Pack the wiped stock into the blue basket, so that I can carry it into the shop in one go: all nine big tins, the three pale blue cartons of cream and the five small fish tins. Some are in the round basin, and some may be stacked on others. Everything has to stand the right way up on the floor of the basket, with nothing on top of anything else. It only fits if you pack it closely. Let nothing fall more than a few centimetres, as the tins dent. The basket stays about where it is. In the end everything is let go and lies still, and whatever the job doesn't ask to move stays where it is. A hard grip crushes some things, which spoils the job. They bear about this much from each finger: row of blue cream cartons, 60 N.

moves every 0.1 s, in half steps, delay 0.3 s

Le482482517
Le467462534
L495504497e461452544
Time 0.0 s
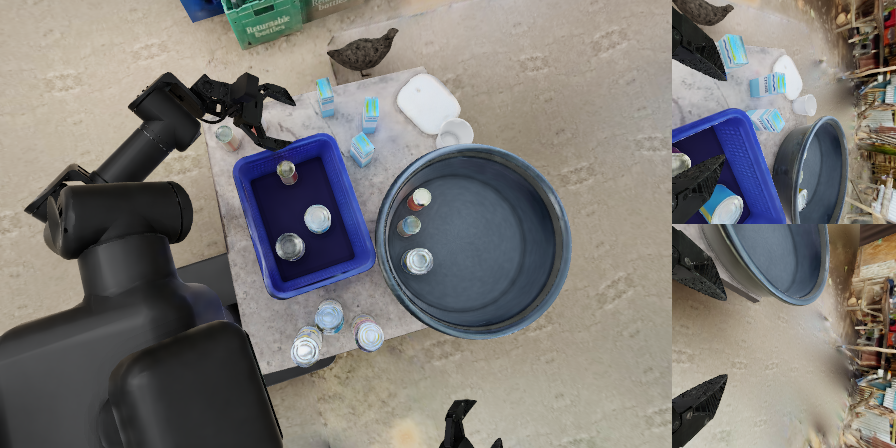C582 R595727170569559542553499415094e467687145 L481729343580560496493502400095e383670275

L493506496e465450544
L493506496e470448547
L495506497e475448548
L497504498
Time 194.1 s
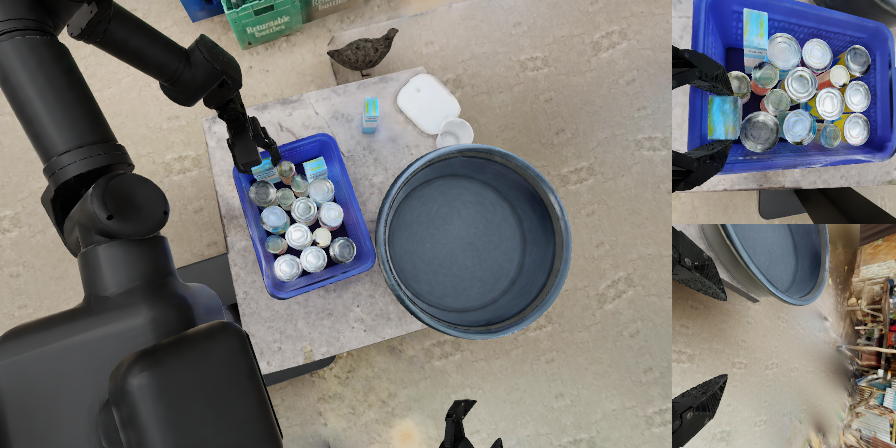C582 R595727170569559542553499415094e467687145 L454747318512594467406501467057e404610337

L496512502
L496508502501498503517
L497506501501498503517
L500504500500500500515
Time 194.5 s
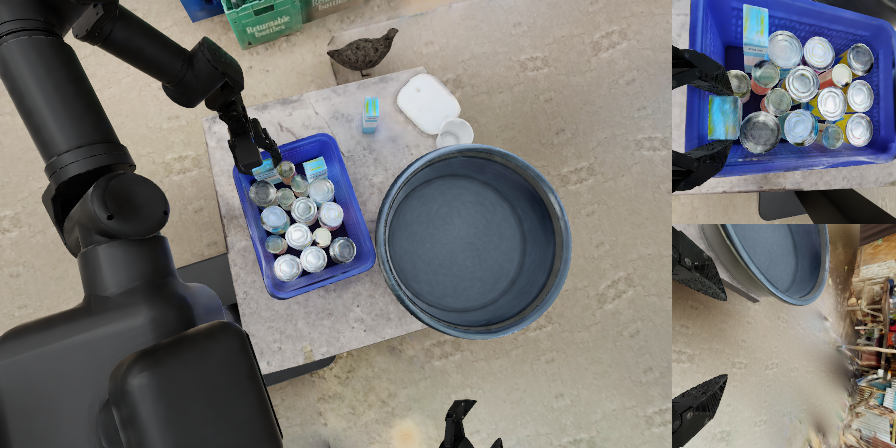C582 R595727170569559542553499415094e467687145 L454749318512594467406501467057e405612338

L500502500500500500507
hold
hold
hold
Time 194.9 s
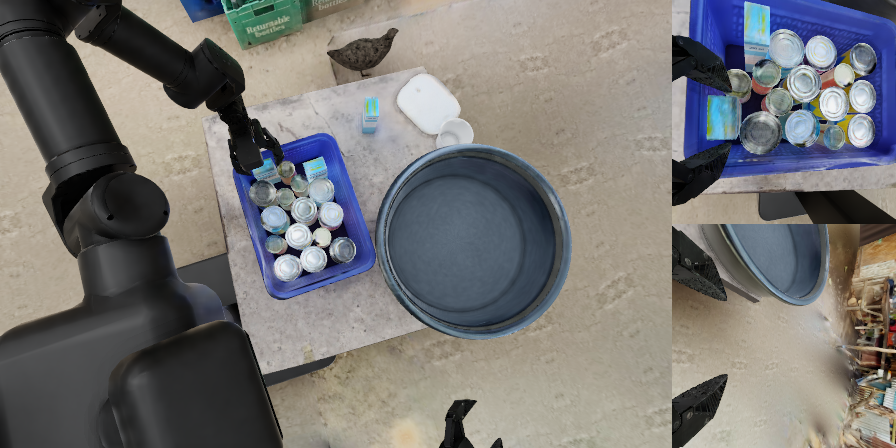C582 R595727170569559542553499415094e467687145 L454750318512594467406500467072e406612338

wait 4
L500490500
L500480500
L501460503
L504446505
L525450516501490498500
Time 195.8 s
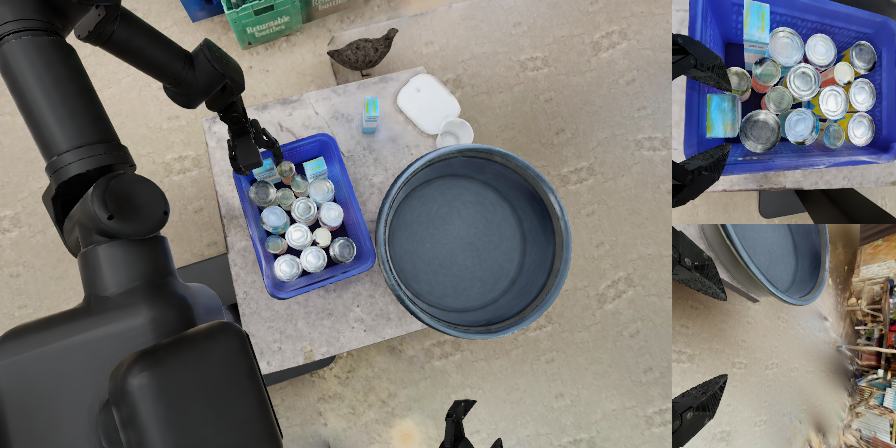C582 R595727170569559542553499415094e467687145 L453749318511594467406499467073e405612338

L543460525501480498500
L557474534502476497507
L562484537502474497507
L565490539501474498505
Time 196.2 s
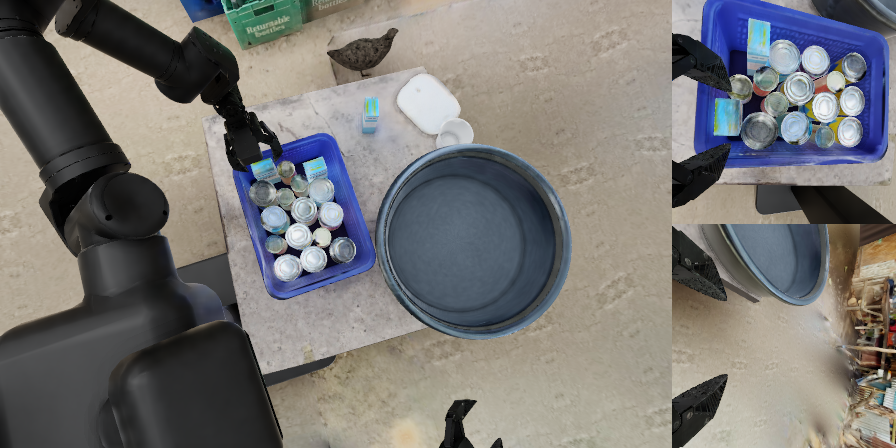C582 R595727170569559542553499415094e467687145 L455740319512594467408498462073e401607336

L566492537501476498500
L568494538501476498500
L566496537501474498500
L567496540501474498500
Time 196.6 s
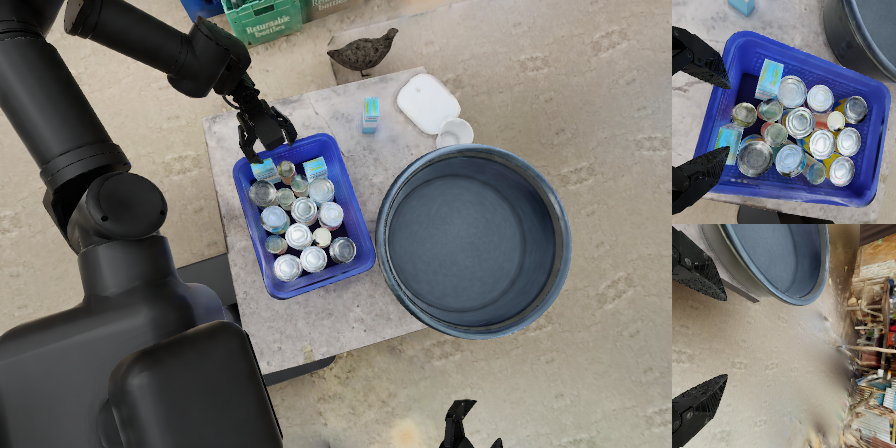C582 R595727170569559542553499415094e467687145 L466738326518594471417499445079e402608336

L565496539502474497500
L568496538502474497500
L566498537501474498500
L568498538501474498500
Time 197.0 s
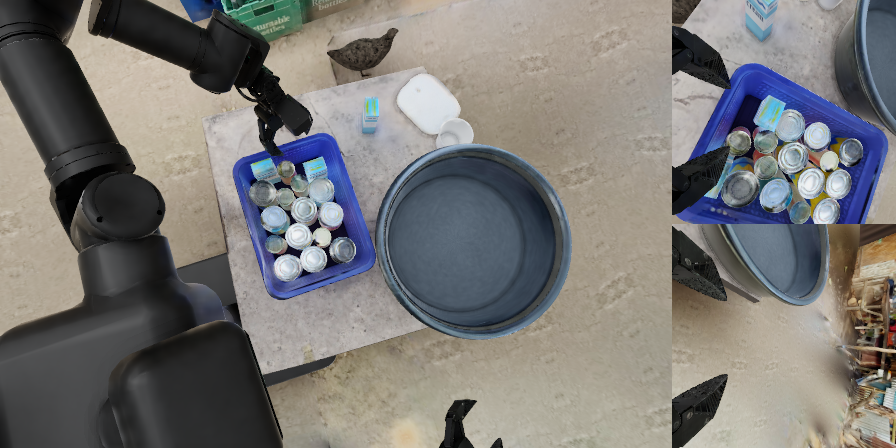C582 R595727170569559542553499415094e467687145 L478738333523594474429498430079e406612338

L567498540501474498500
L567498540502474497500
L567498540502474497500
L565500539501474498500
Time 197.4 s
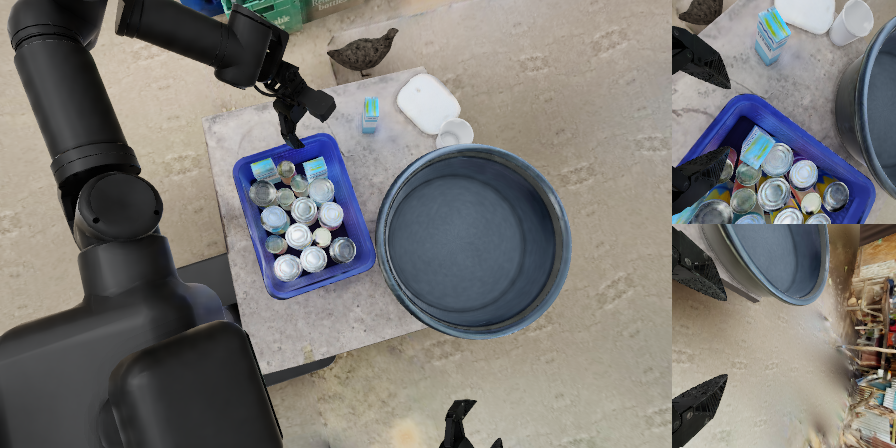C582 R595727170569559542553499415094e467687145 L490738340527594479444498417079e412617340

L567500540503474499500
L568498538503474499500
L568498538501476498500
L565500539501474498500
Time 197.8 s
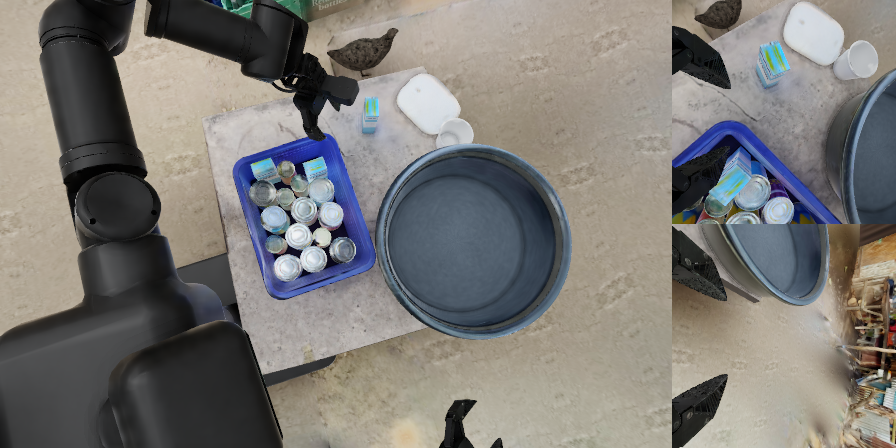C582 R595727170569559542553499415094e467687145 L502739348531594486461499408079e420622342

L564502541501474498500
L542498524501486498500
L537498524502486497500
L536502525501482498500
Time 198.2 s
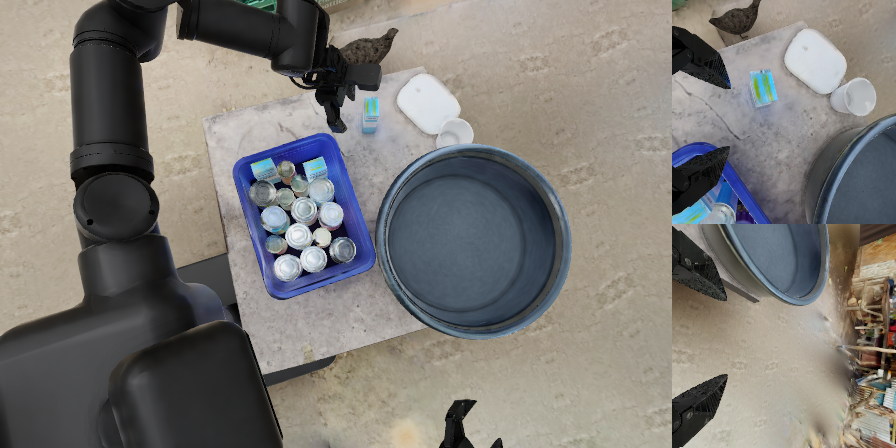C582 R595727170569559542553499415094e467687145 L512740354532594491477499403079e429626343

L540502523501484498500
L528498515501490498500
L522500514501492498500e523498498
L519502515500492500500
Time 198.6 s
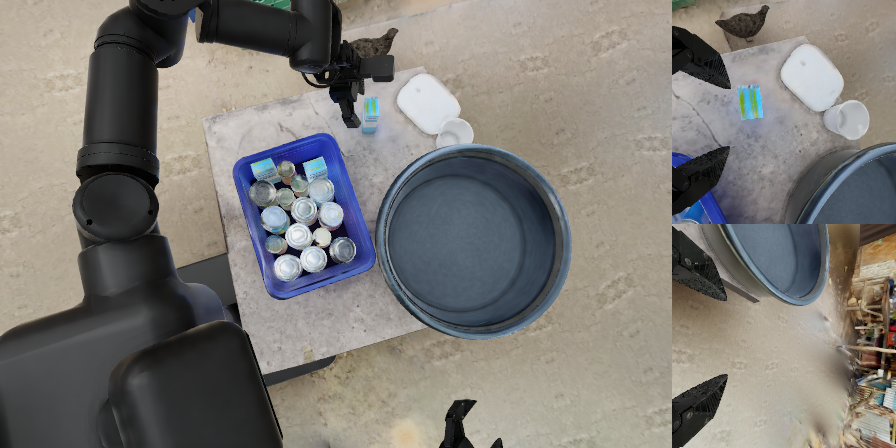C582 R595727170569559542553499415094e467687145 L521741359534594496490500401079e436629342

L521500516501492498500
L520498513501492498500
L515502510
L515502507500496500500
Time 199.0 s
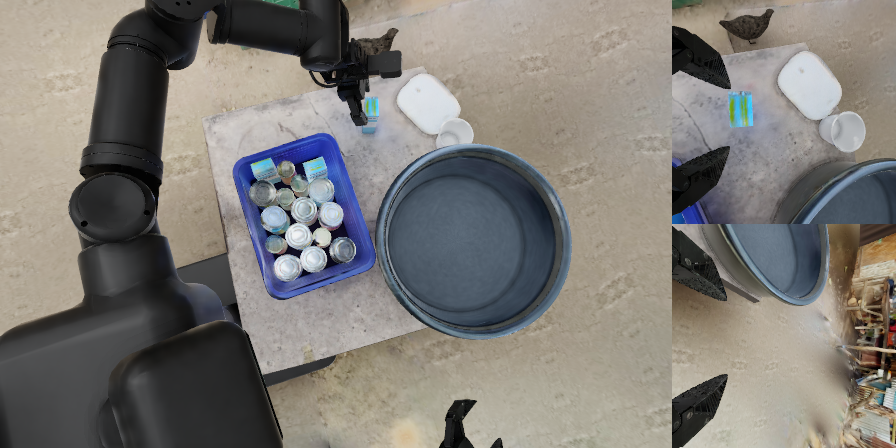C582 R595727170569559542553499415094e467687145 L525742361534594498496499400079e441630342

L514500509500494500500
L514498509
L514498509501496498500
L508498505
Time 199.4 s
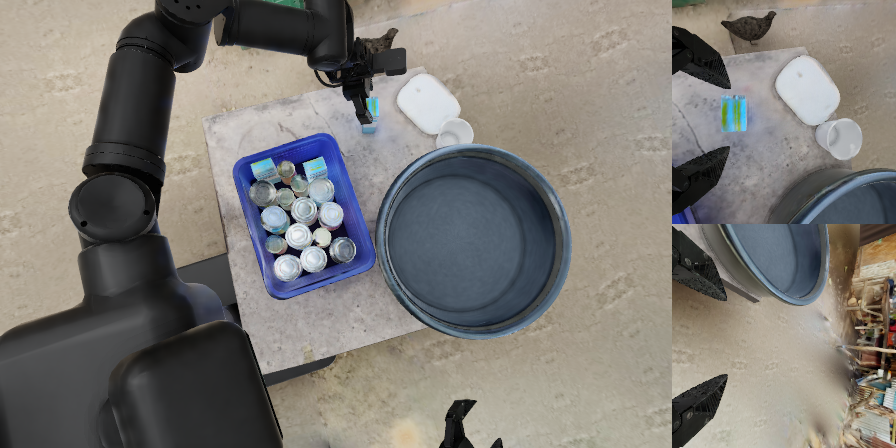C582 R595727170569559542553499415094e467687145 L527743363534594499500499400079e444631341

L505498503
L503498502
L503498502
L502498501
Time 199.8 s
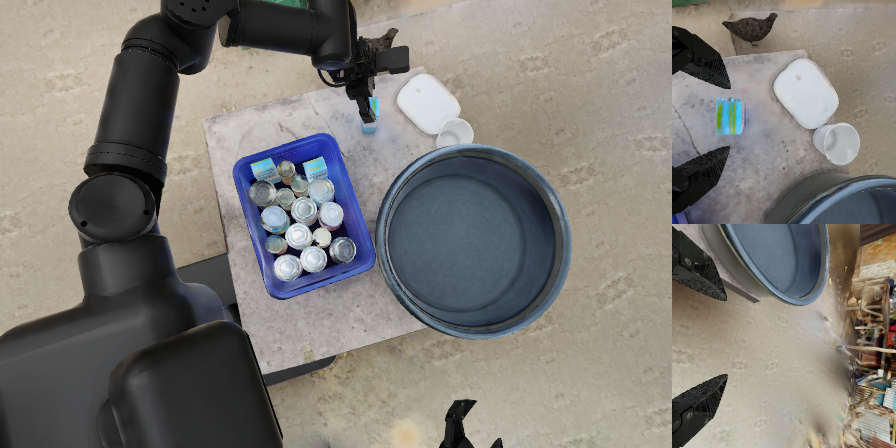C582 R595727170569559542553499415094e467687145 L529743364534594500502500400079e445632341

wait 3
L501512503
L501524503
L497524501
L497522498
L498520499
L498518499
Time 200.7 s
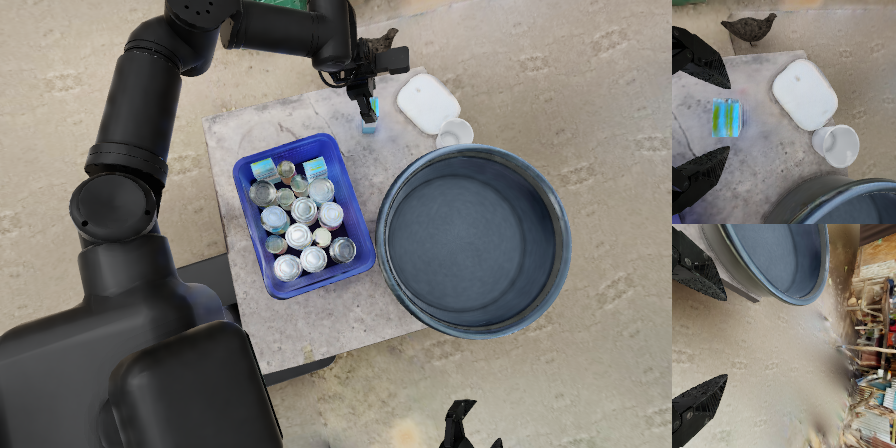C582 R595727170569559542553499415094e467687145 L530745364535594501502500400079e446633340

L498516499
L499512502
L498512499
L498514499
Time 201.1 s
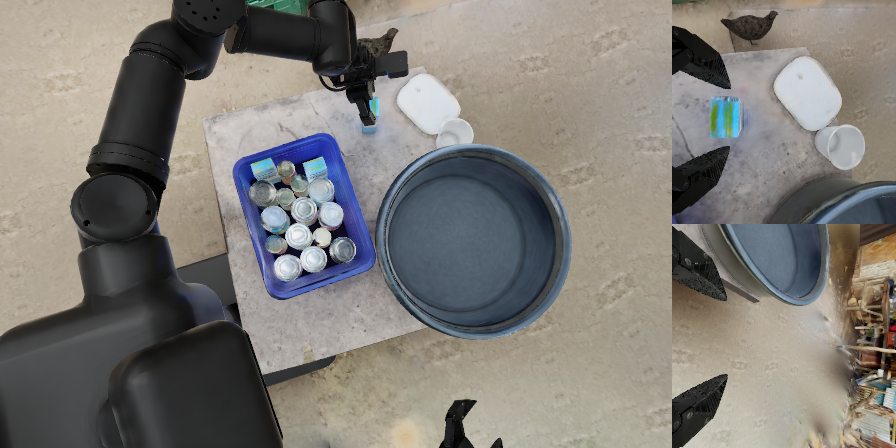C582 R595727170569559542553499415094e467687145 L529748364535594501502500400079e447634340

L498512499
L498506499500500500460
L498500499500500500460
L497498501500500500460
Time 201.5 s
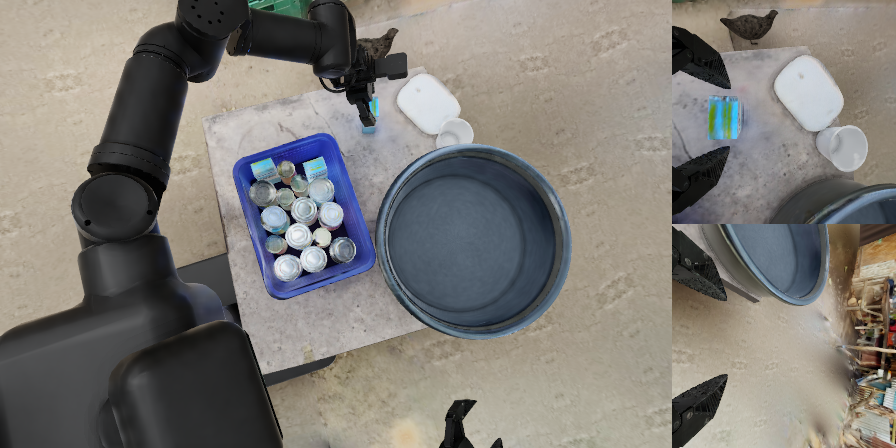C582 R595727170569559542553499415094e467687145 L530750364535594501502500400079e448635339

L497500501500500500460
L499500502502500501460
L499500502502500501460
hold
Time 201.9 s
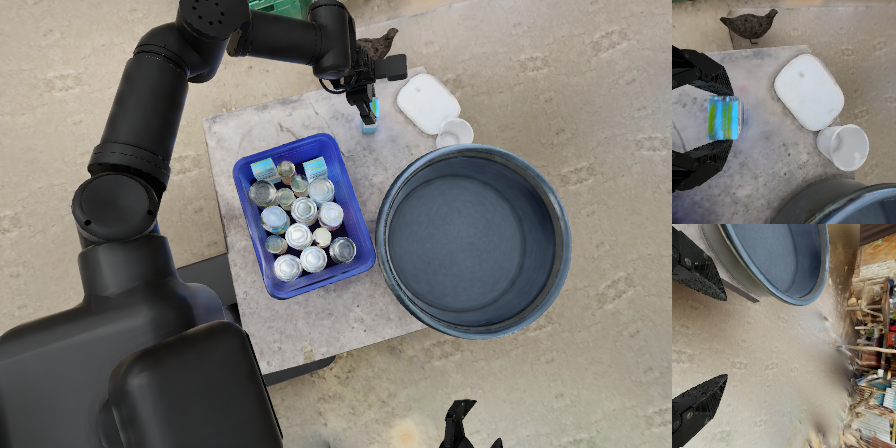C582 R595727170569559542553499415094e467687145 L530751364535594500502500400057e448636339

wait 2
L497484501500508500490
L497466501500516500490
L500440500500524500490
L502426497499530497490
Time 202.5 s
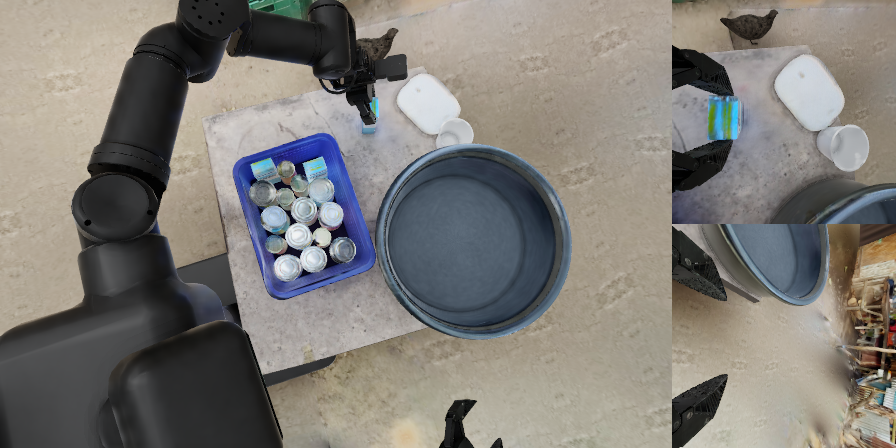C582 R595727170569559542553499415094e467687145 L529751364535594501502500400057e448636339

L496418491499534497490
L489416488499534497490
L482420479499536497490
L476424475499536497490
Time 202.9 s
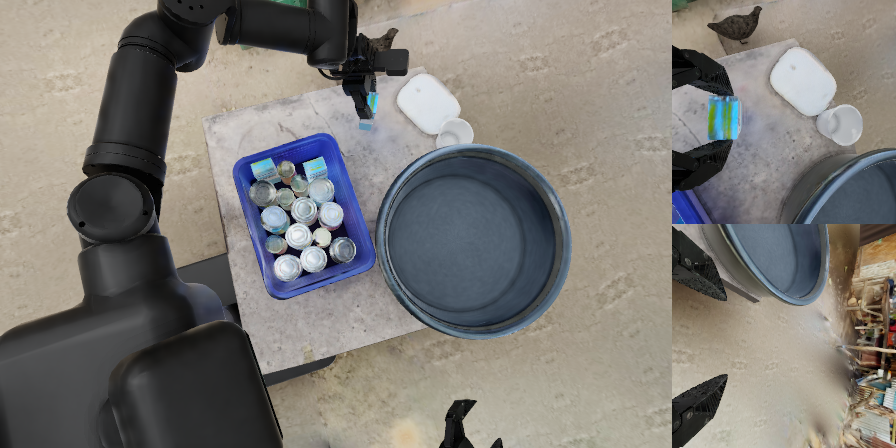C582 R595727170569559542553499415094e467687145 L527740363533594494482500402057e443630341

L466430467499536497490
L463436465499536497490
L458448462499534497490
L458456462499532497490
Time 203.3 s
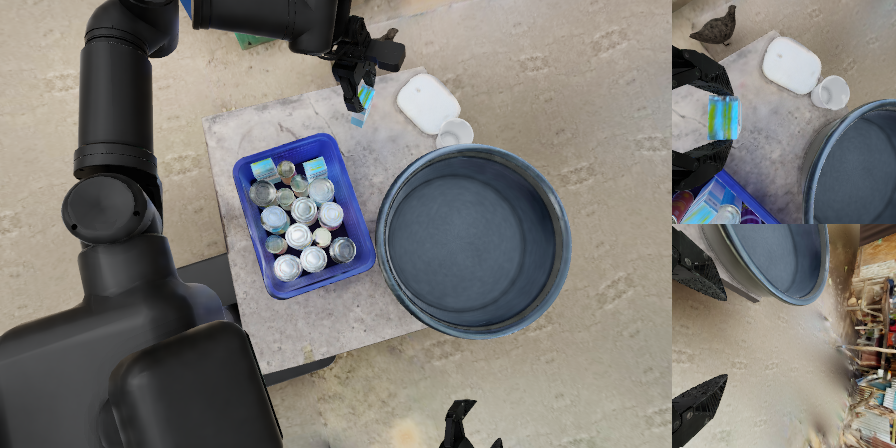C582 R595727170569559542553499415094e467687145 L521725358530594485457499410057e434623343

L455466459499532497490
L454472461499532497490
L449478458498530499490
L449482458500530500490
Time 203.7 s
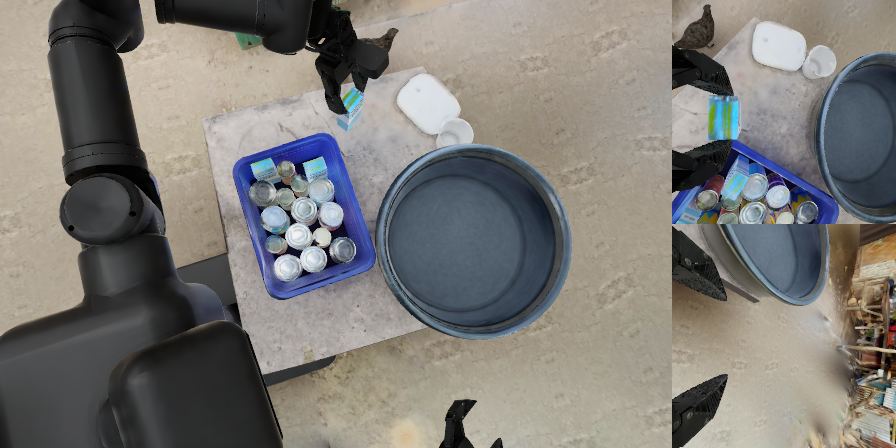C582 R595727170569559542553499415094e467687145 L512716351526594478436499423057e422619342

L445490456500532500490
L445494456498532499490
L465498473497518501490
L470500476499514502490
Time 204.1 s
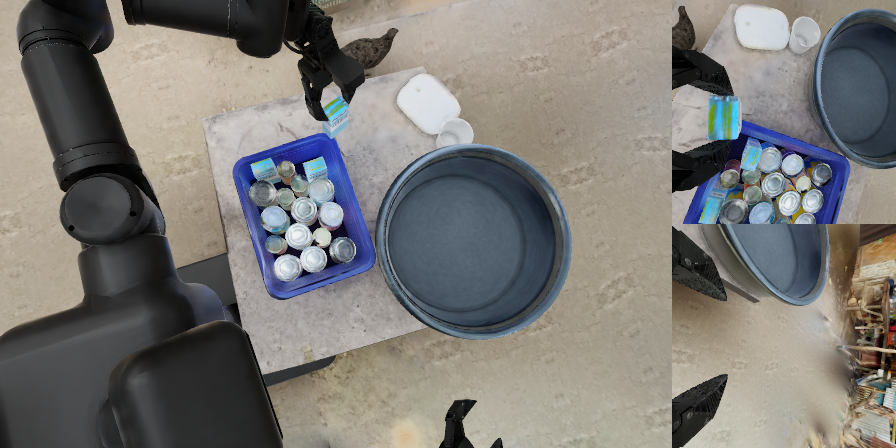C582 R595727170569559542553499415094e467687145 L503712344522594474423500437057e413617341

L469500474500518500490
L465502473500520500490
L477502483500512500490
L484502485497508501490
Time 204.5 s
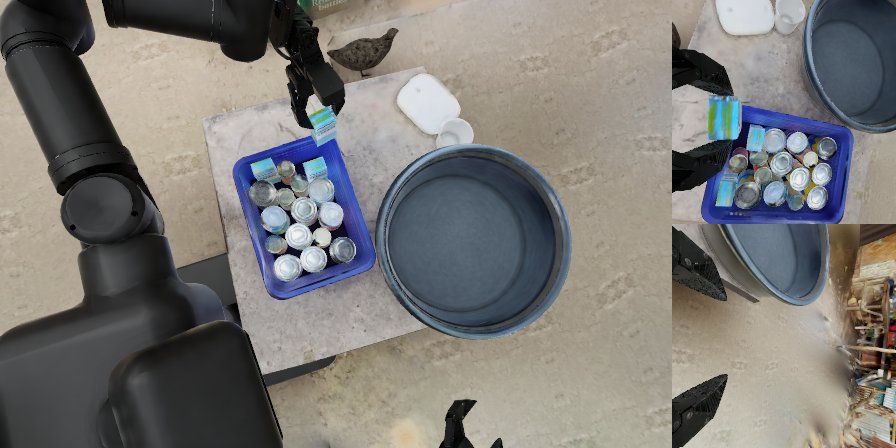C582 R595727170569559542553499415094e467687145 L495711338517594470413500450057e408615339

L484504485498510499490
L481506488500510500490
L485506490500508500490
L490504489500508500490
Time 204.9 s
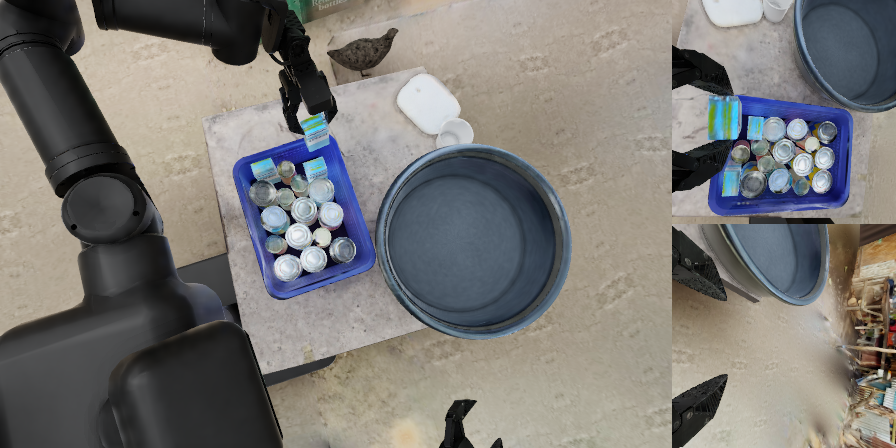C582 R595727170569559542553499415094e467687145 L490712334514594468409500460057e405614338

L489504491499506502490
L489502491499506502490
L489504491500506500490
L491502492
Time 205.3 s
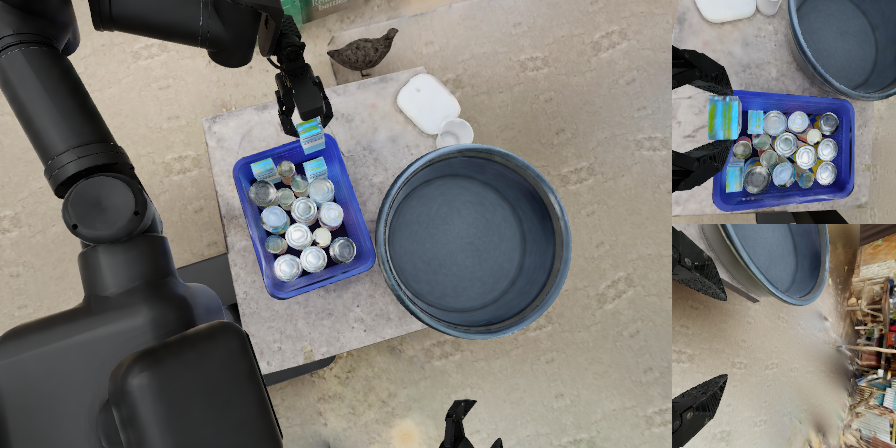C582 R595727170569559542553499415094e467687145 L488713332512594468406500465057e404614337

L494500494
hold
hold
hold
